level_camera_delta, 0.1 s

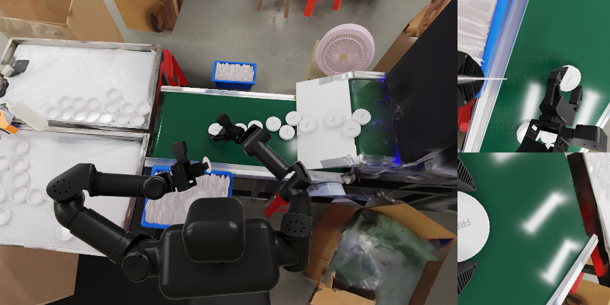R -101 1231 614, -64 61 46, 58 0 81, 80. L -122 1063 352, 28 85 46, 91 -38 14, 1. Camera 1245, -2 93 36, 100 2 0

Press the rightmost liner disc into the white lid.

R500500500500500500470 L494466518500490483499
